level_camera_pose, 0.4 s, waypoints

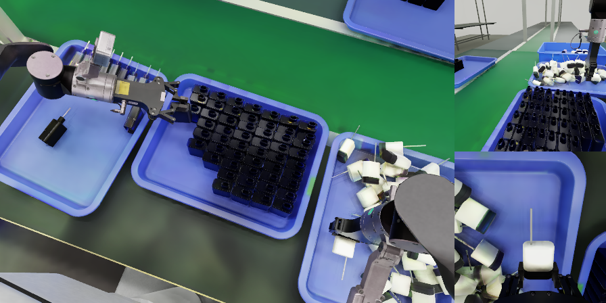R 242 683 78, -2 100 2, -95 -2 31, 37. L -93 629 342, 95 31 -6, -6 0 -100, 11. Camera 763, 0 94 35, 100 0 0
R561671270498600502405498531037 L477657335595531494494500400011

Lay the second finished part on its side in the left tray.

R559668273495600508407493535000 L477652335595531494490511401000
